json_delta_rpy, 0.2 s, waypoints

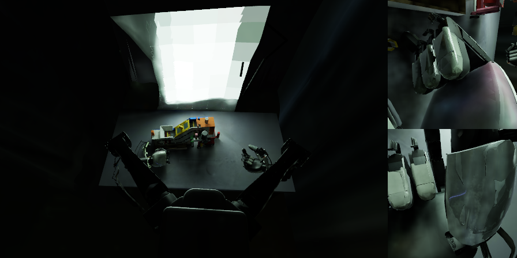R 358 -243 185, 90 40 17, 8 -53 85, 32, tips 30 100 74, 32 43 79, 27 73 8, 43 70 -3, 56 69 -17. L 340 283 14, 35 6 -93, 21 -98 2, 27, tips 26 -96 80, 27 -42 82, 22 -72 17, 38 -71 6, 54 -70 -5. Camera -198 31 1221, 54 4 -84, 9 -100 2

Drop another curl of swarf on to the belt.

{"right": {"position": {"x": 0.0, "y": 0.0, "z": -0.2}, "rotation": {"roll": 0.0, "pitch": -0.1, "yaw": 0.0}, "grip": 0.32, "thumb": {"thumb_x": 0.0, "thumb_y": -0.2, "thumb_z": 0.0}, "index": {"index_x": 0.0, "index_y": 0.2, "index_z": -0.1}, "ring": {"ring_x": 0.0, "ring_y": 0.0, "ring_z": -0.1}}, "left": {"position": {"x": -1.2, "y": 0.0, "z": -6.1}, "rotation": {"roll": 0.6, "pitch": 0.6, "yaw": 0.5}, "grip": 0.00, "thumb": {"thumb_x": 0.8, "thumb_y": 6.9, "thumb_z": -2.1}, "index": {"index_x": 0.5, "index_y": -5.5, "index_z": -2.0}, "middle": {"middle_x": 0.0, "middle_y": 0.0, "middle_z": -0.1}, "ring": {"ring_x": -0.1, "ring_y": 0.0, "ring_z": -0.1}}}
